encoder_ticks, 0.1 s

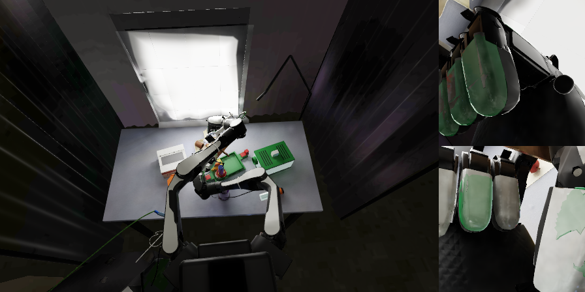R joints -28 -114 77 81 74 109, 487 11 175, 45 -79 -40, -76 -58 29, 7, tips 47 88 66, 47 55 69, 23 73 8, 36 71 -7, 49 71 -22. L joints -8 -123 116 53 89 1, 529 -32 246, 0 -22 -98, 84 53 -12, 31, tips 27 -101 76, 28 -43 79, 18 -73 13, 35 -70 1, 50 -70 -13. Camera -133 8 1280, 51 -2 -86, -9 -100 -2
1727,751,2921,2965,2889,3291,7,47,88,66,47,55,69,23,73,8,36,71,-7,49,71,-22,1953,646,3363,2655,3056,2056,31,27,-101,76,28,-43,79,18,-73,13,35,-70,1,50,-70,-13

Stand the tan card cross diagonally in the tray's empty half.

1727,751,2921,2965,2889,3291,0,47,88,66,47,55,69,23,73,8,36,71,-7,49,71,-22,1957,652,3357,2658,3057,2055,0,28,-97,75,28,-47,78,18,-73,13,35,-70,1,50,-70,-13
